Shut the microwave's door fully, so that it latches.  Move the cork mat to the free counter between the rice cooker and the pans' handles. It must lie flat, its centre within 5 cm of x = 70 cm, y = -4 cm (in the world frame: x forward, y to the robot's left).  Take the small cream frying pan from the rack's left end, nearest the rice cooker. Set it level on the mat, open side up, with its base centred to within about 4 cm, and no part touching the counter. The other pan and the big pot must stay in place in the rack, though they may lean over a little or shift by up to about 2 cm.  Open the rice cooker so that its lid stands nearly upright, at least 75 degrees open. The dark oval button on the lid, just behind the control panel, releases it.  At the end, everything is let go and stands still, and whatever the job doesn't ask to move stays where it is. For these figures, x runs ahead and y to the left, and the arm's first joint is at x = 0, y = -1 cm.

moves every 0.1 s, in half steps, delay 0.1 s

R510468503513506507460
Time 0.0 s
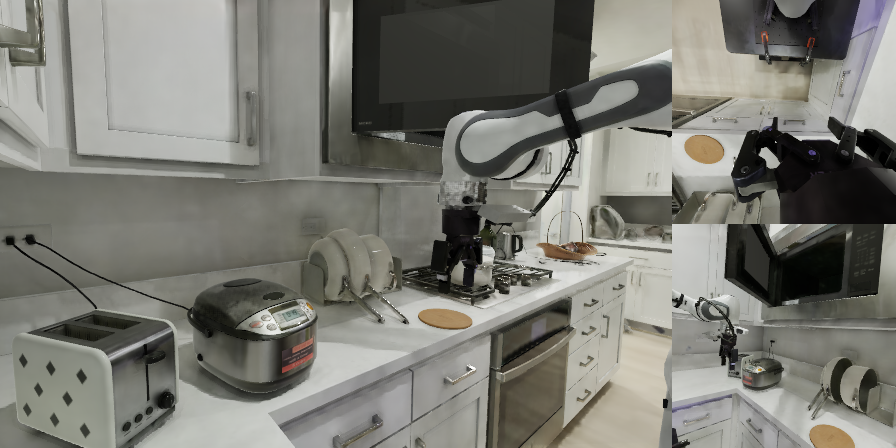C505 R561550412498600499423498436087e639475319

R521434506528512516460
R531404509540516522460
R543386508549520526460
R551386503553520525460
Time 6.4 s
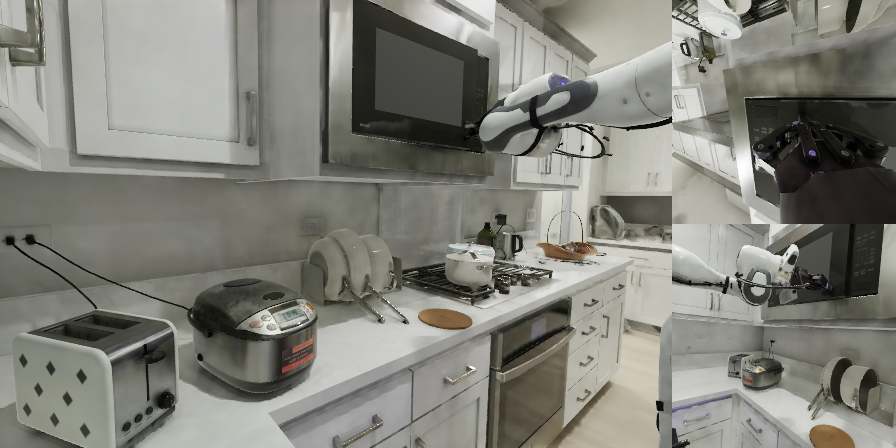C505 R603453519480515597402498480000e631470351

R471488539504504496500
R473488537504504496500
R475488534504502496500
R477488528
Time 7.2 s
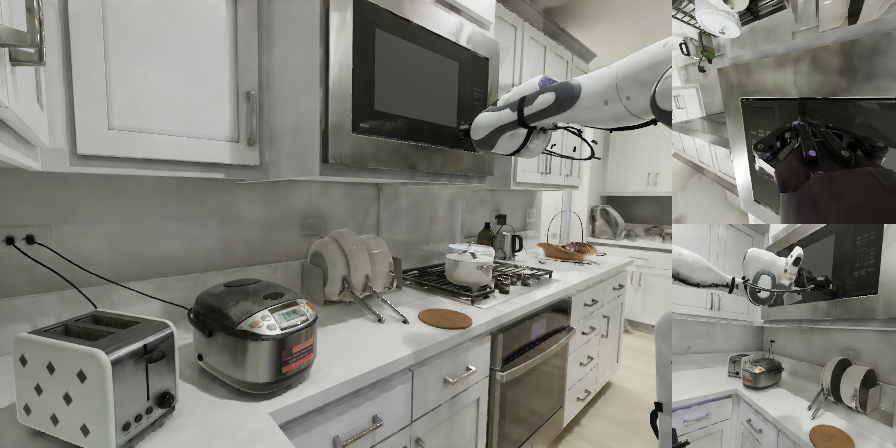C505 R601452523481515597402497481000e628470354

R501502492
R497504492
R497504492
R497504492
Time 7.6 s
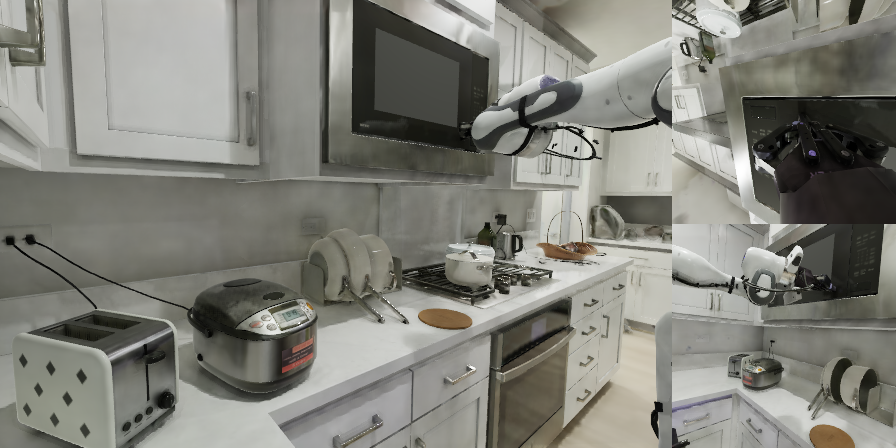C505 R602452522481515597402497481000e628470354

R514524477498500498500
R528544459496502496500
R545558446493504495500
R540544450496502496500
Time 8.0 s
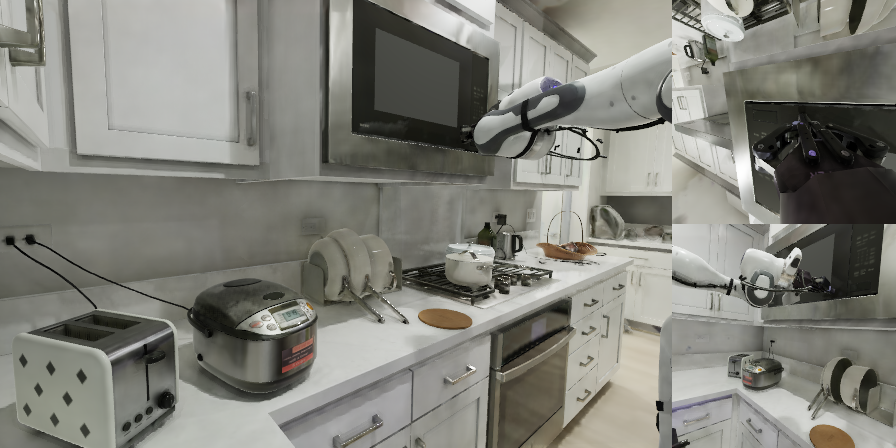C505 R603456521482517597402499482000e629470352

R534554453494502499540
R526566459492502499540
R525574466492502499540
R520584480490504499540
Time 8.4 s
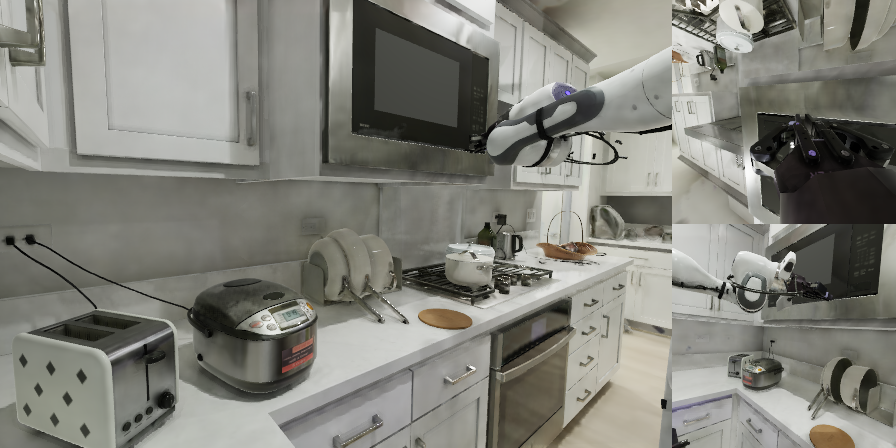C505 R609465516485522596401500485016e631470346

R515588491490504499540
R510590499490506499540
R507592509490506499540
R508594519490508499540
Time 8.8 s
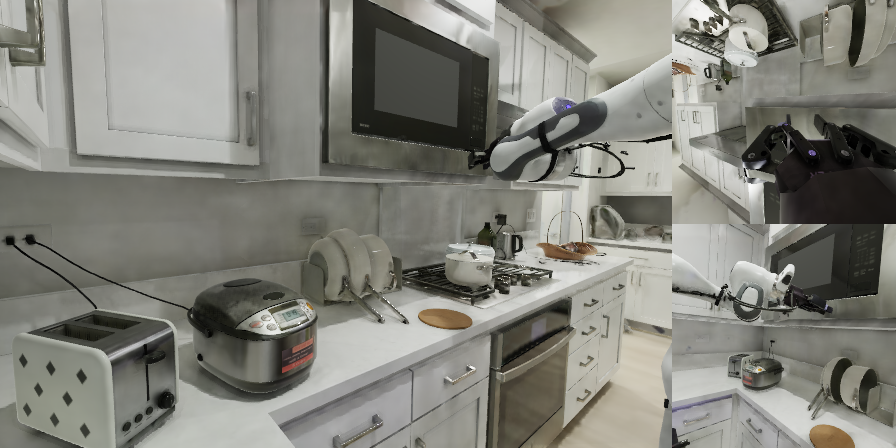C505 R611478514487528595401500486049e631470345

R508594525488508499533
R508568521492506501525
R506566524494506501517
R508570523492508501508
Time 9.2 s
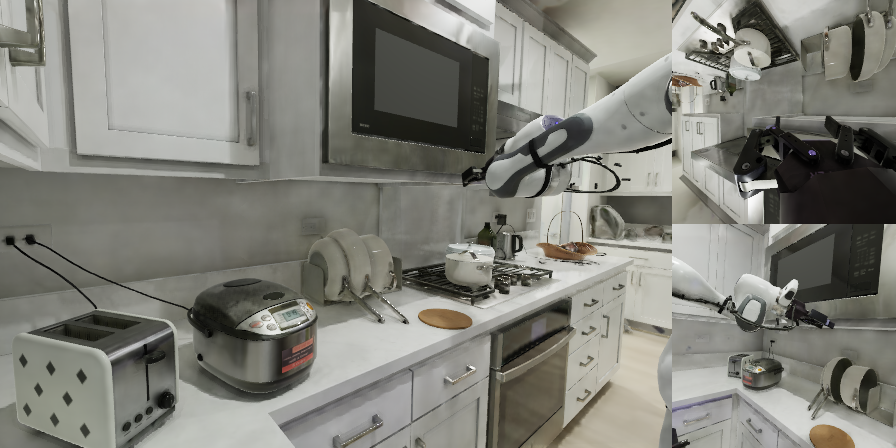C505 R611492517490535593401500489083e628469348

R511582527490508501500
R510564523494508501500
R508566525494506501500
R509572527492508501500
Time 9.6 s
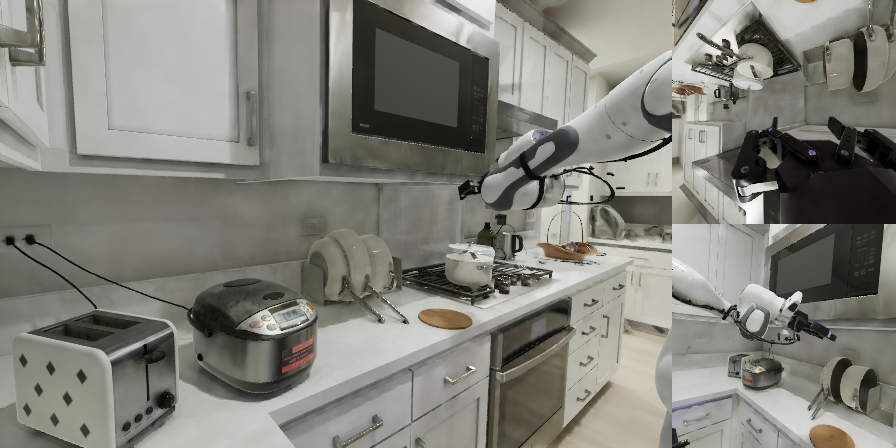C505 R611503520492540591400500492087e624469353

R507582530490508501500
R506562526494506501500
R505564528492506501500
R505568532492506501500
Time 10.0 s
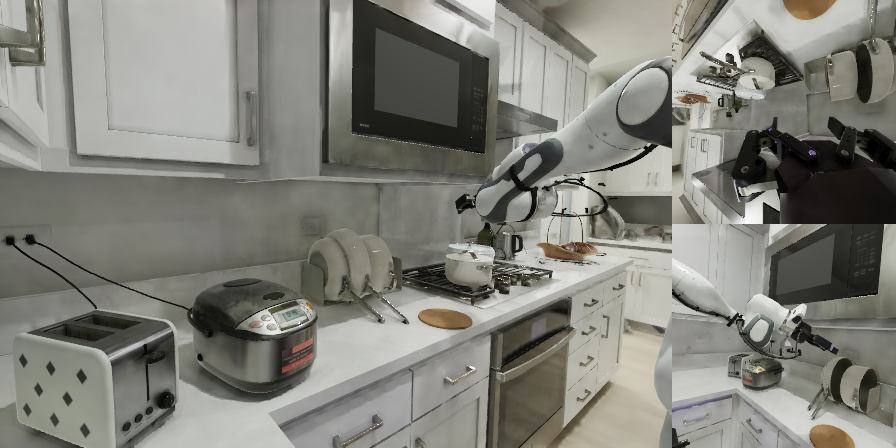C505 R611515523495546589400500495087e621470358

R503576536490506499500
R501556532494504499500
R497556536492504497500
R498560540492504497500
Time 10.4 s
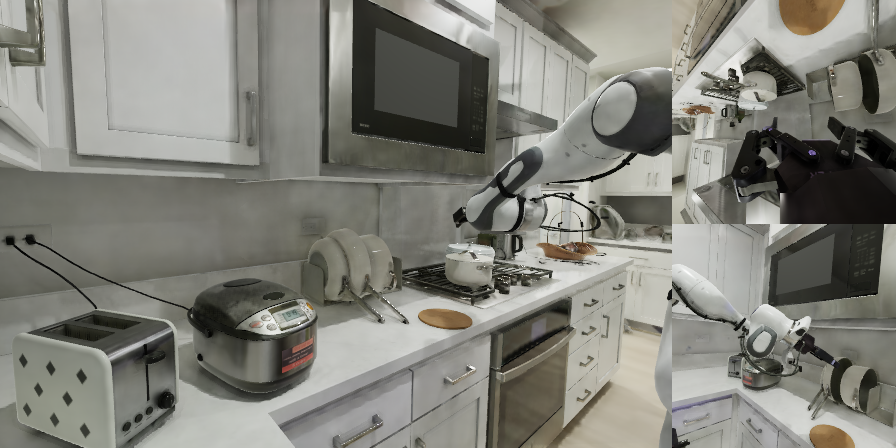C505 R611527525497552586400498498087e617471364

R502572544488506497500
R506556538490504497500
R502560540488504497500
R500566542486504497500
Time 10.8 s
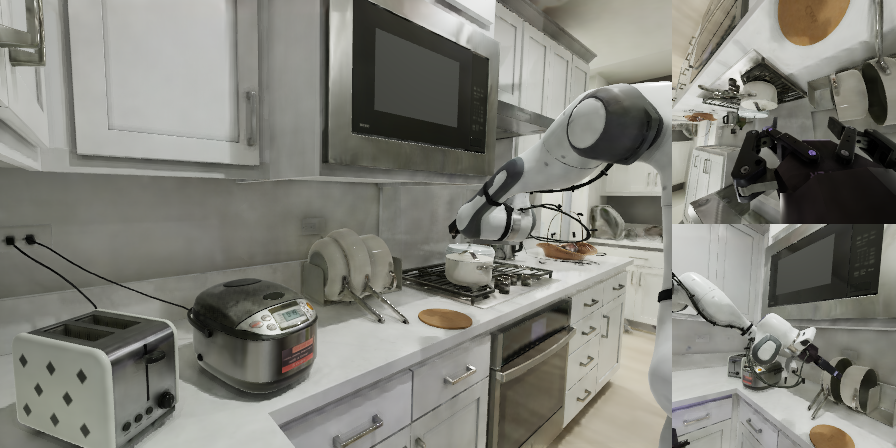C505 R610537529499556583400498500087e612474371

R496574547484506498500
R498556540488504499500
R496560545486506501500
R494566547484508501500
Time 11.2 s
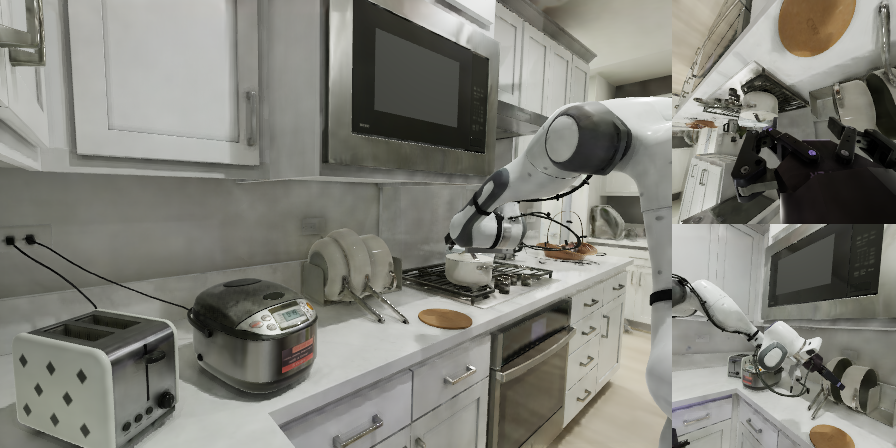C505 R609548533501561579400500502087e609477377

R493574549482508502500
R494556543486506501500
R494560547486506501500
R493566549484508503500
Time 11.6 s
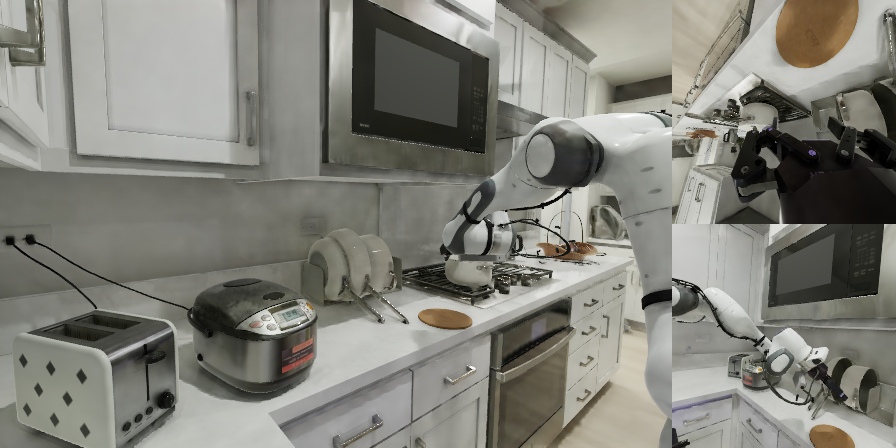C505 R608558538503567574400500504087e605482384

R489574553482508504500
R490556547486506503500
R489560549486506503500
R487566551484508503500
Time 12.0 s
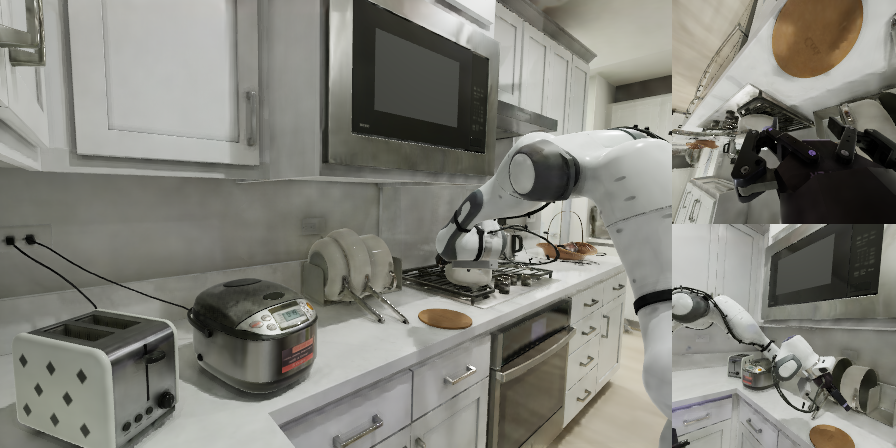C505 R606569542505573568400500507087e602487392

R485574554482508504500
R488556547486506503500
R487560551486506503500
R485566552484506503500
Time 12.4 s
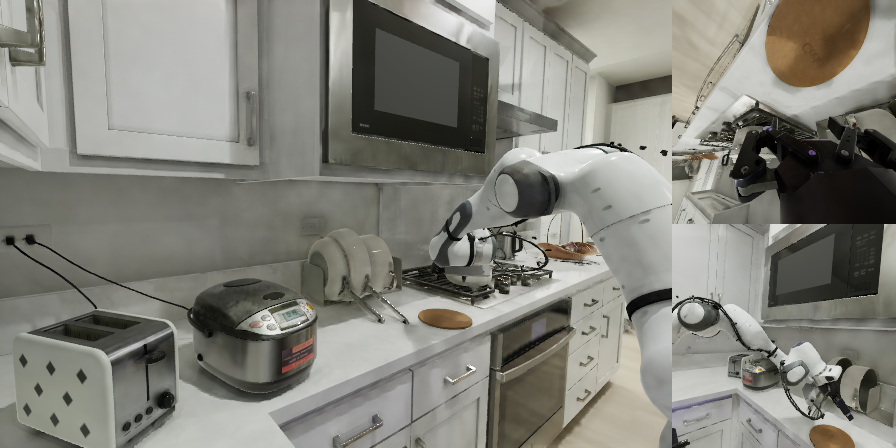C505 R604579547506578562400500510087e599494399

R483570554482508504500
R486558547486506503500
R486552547488506503500
R486544541488506505500
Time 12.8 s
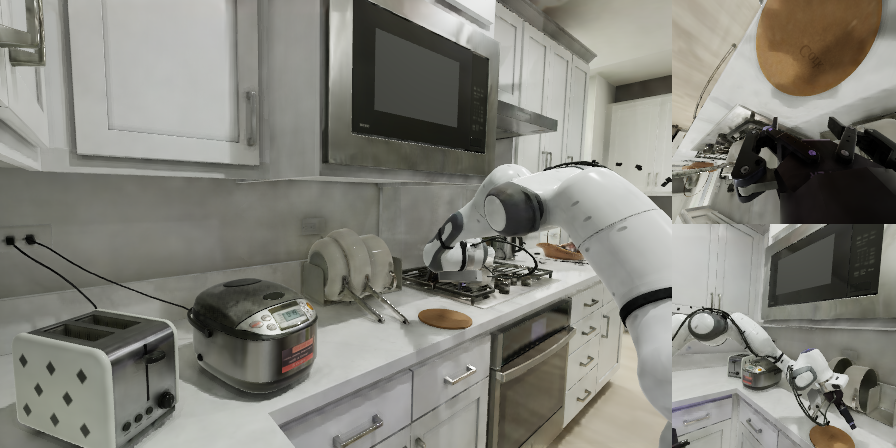C505 R603589552508583555401501512087e598503405

R487538537490504505500
R487532535492504505500
R489526531492504505500
R490522525492504503500
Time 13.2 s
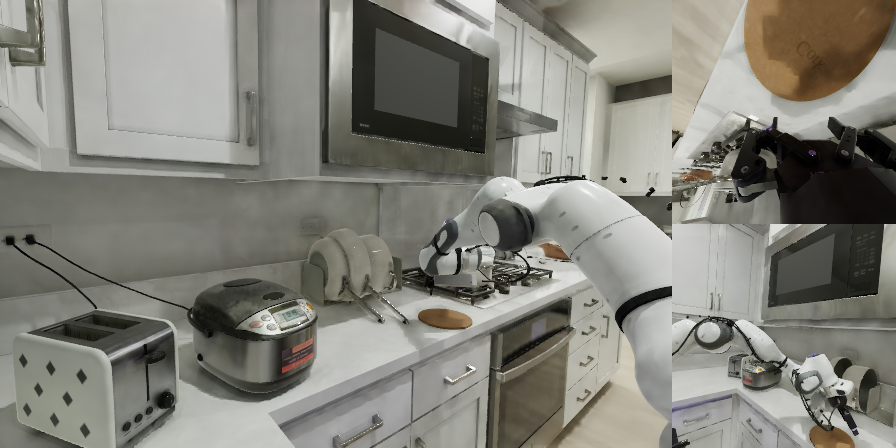C505 R601596555508586551401501514087e597510410

R490516523494502503500
R490514521494502505500
R492514519494502505500
R492516517494502505500
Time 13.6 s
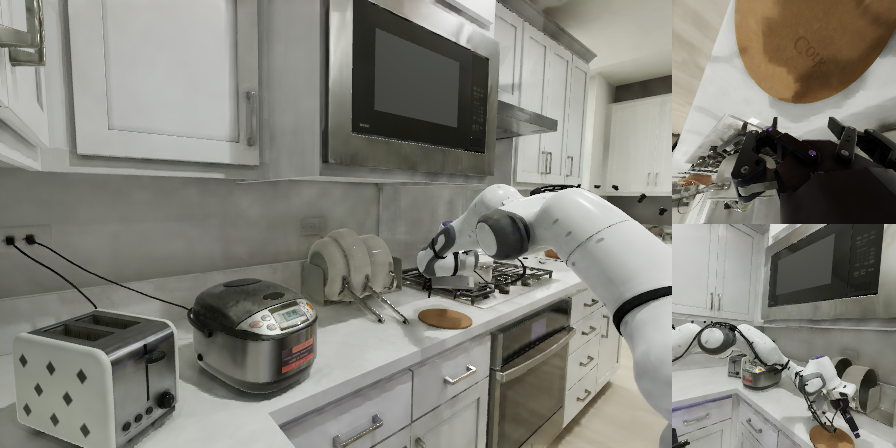C505 R601599558508587549401501515087e597514412

R491510515
R491506511
R493502509
R493498507
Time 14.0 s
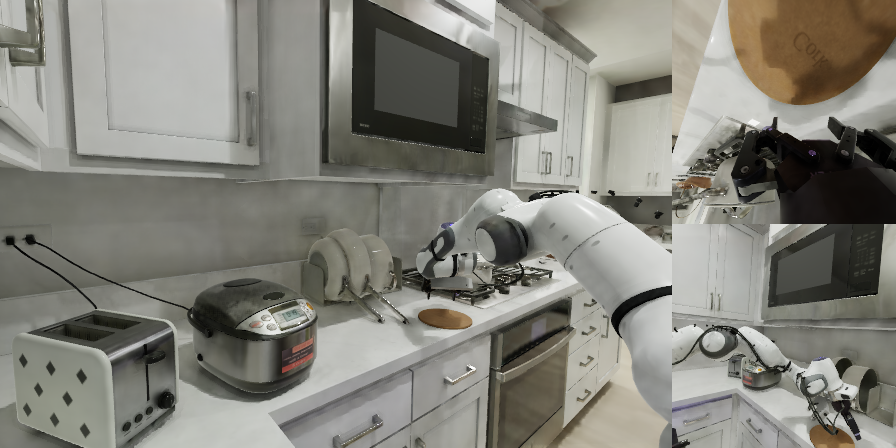C505 R601601559508587548401501515087e598517414

R494498505
R494498503
R494498503
R496500502
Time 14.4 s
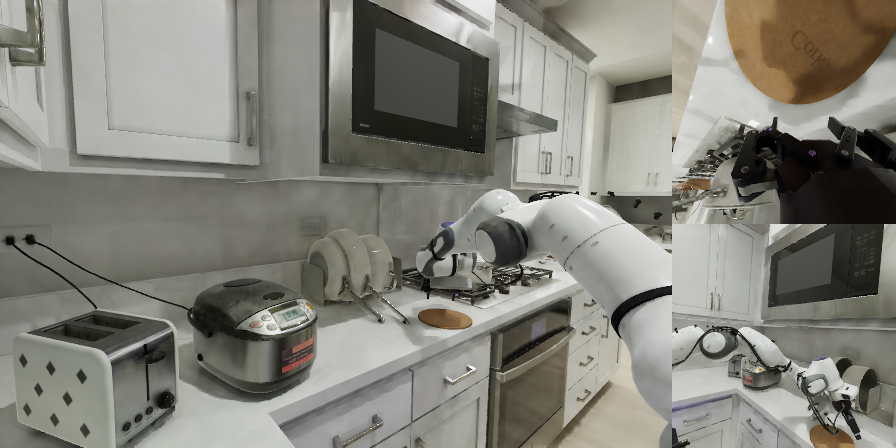C505 R600601559508588547401500516087e598518414

hold
hold
hold
hold
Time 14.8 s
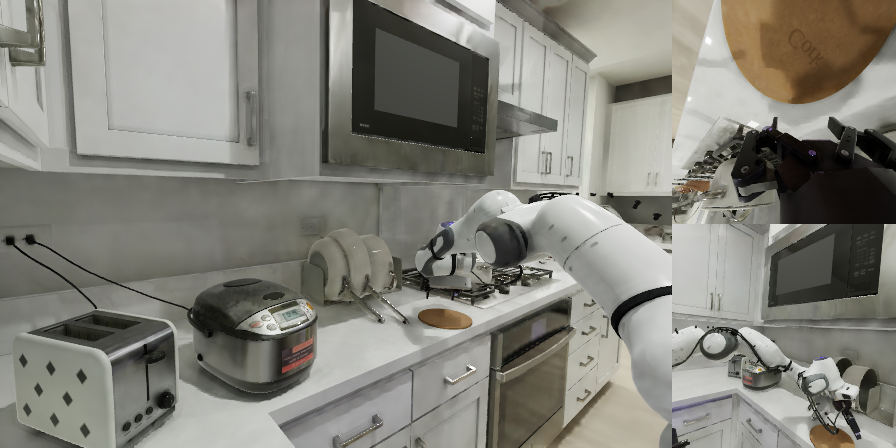C505 R600601560507588547401499516087e598518414

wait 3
R504520502500502498500
R508538501500504498500
R510550503
R511550507502506498500
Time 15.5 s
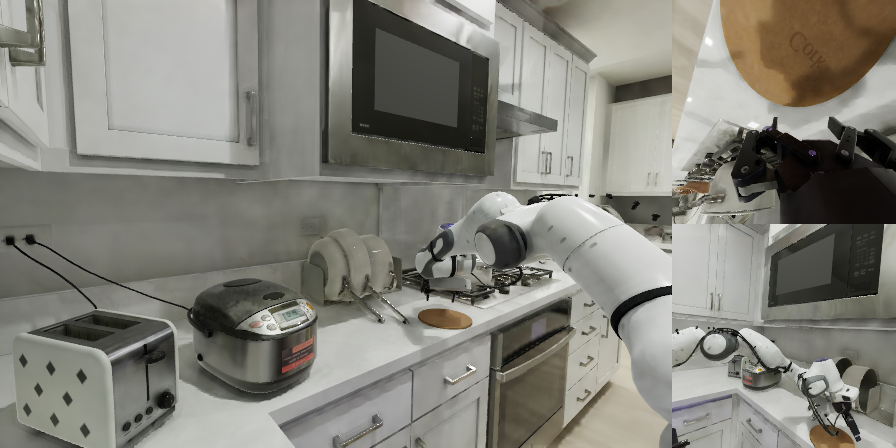C505 R600604559508589546401500516087e598519415

R509540511504506500500
R505530514506504499500
R503520514508504499500
R501516512508502499500
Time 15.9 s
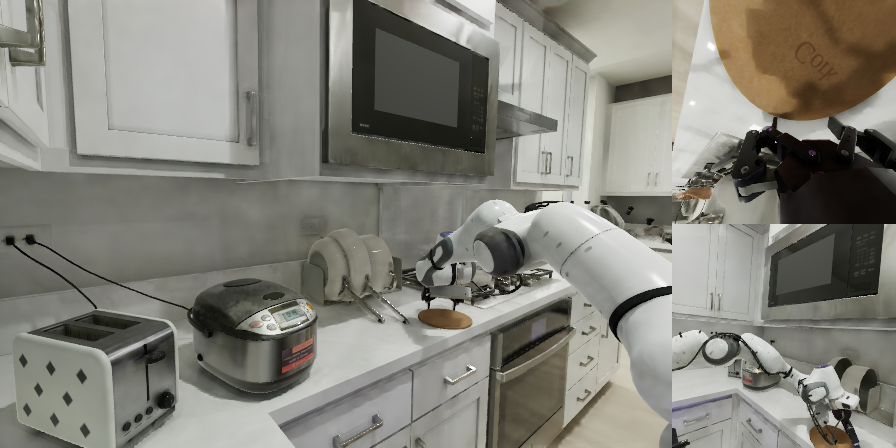C505 R601611559509589544402501518087e598523416

R501514512506502499500
R501516510
R501522508
R503522506
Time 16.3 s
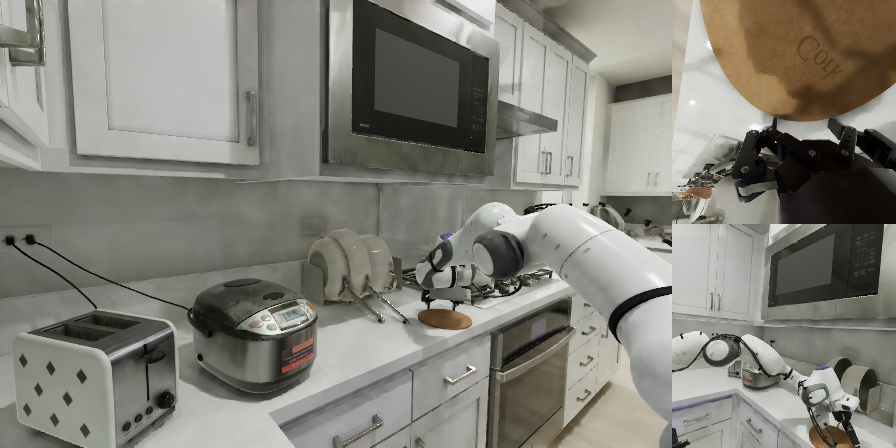C505 R601612559509589545402500518087e598524416

R503522506
R503522506
R502522504
R502522504
R502522504
R502522502
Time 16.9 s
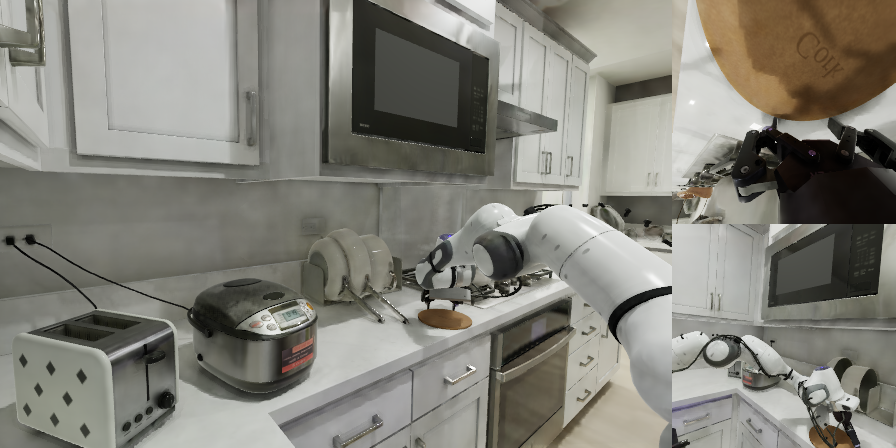C505 R601612560509589546402500519087e598525417

R502522500
R500500500
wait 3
R489498495500490500500
R481498490500480500500
R484498475498486500500
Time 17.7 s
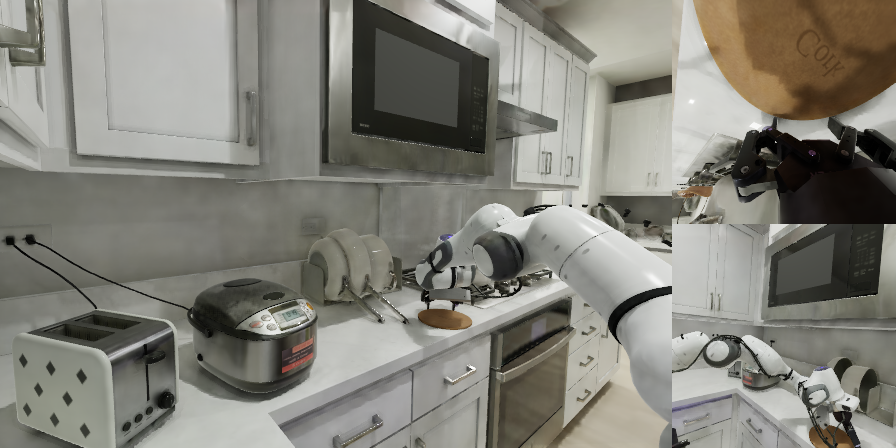C505 R601612561508588547402500518087e598525417

R490498461494498501500
R494498440490510501500
R497498424486518503500
R498498410484524503500
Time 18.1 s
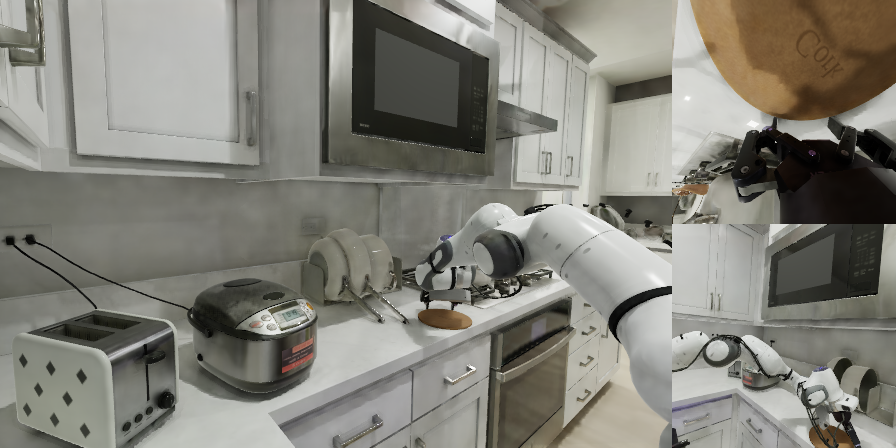C505 R600612560508588548401500517087e597524416

R501498401482528504500
R500500500500500500500
R500500500500500500500
hold
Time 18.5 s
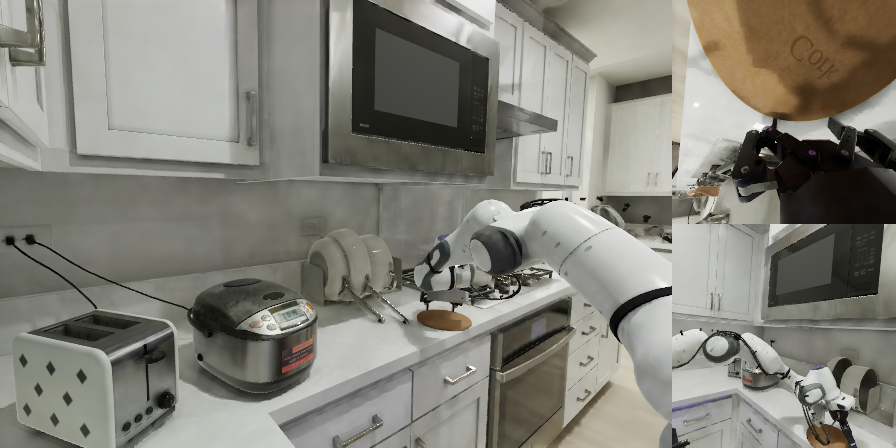C505 R600612557510588546403499523087e595521415

hold
hold
R494500499498486498500
R488498497494476499500
R490498483492486499500
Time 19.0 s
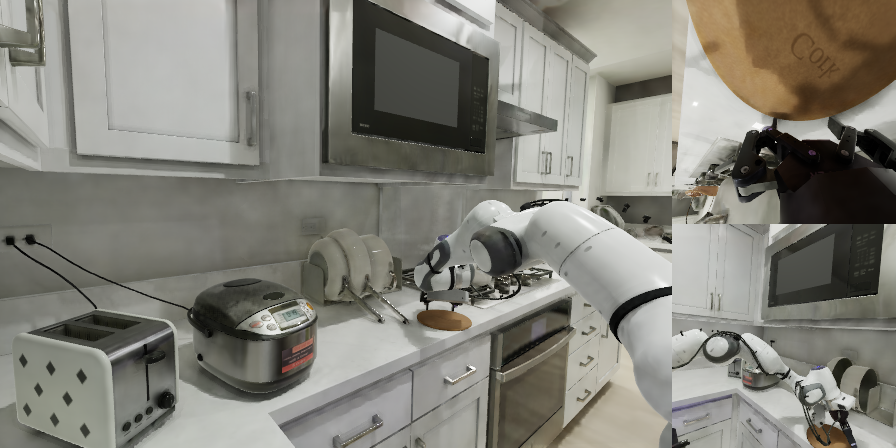C505 R599612558509588547402499521087e596522415

R497498468490498501500
R501498448488510501500
R504498431484518501500
R504498413482526504500
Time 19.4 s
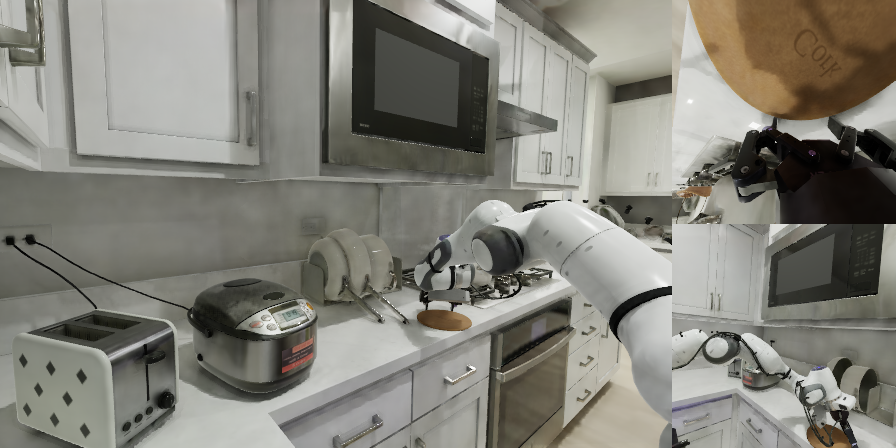C505 R599612558508588547402499519087e596521415

R507500401480530504500
R506500393480530504500
R508498389480530504500
R509498385480532504500
